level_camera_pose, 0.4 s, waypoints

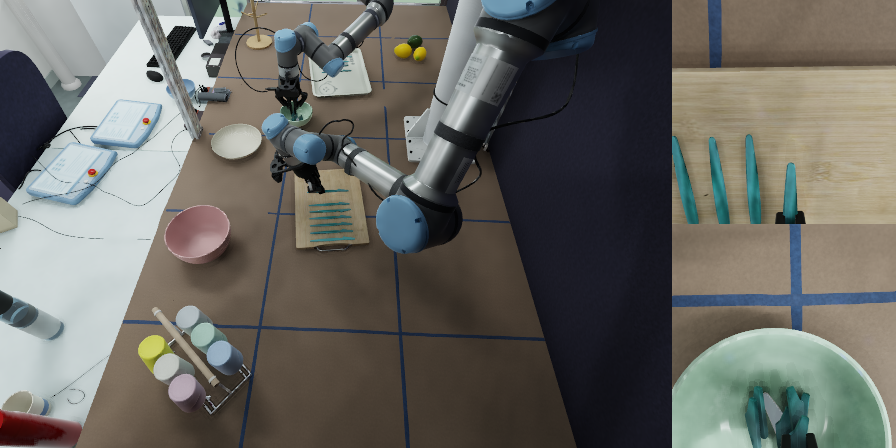R -180 952 1236, 0 100 0, -100 0 5, 13. L -53 932 786, 37 93 3, -7 -1 100, 9. Camera 994, 0 82 57, 100 0 0
R455738559500600500400500505013 L487733446537593503493499600009

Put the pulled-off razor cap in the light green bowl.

R457729561500600500400500508022 L487739446538593503493500600000
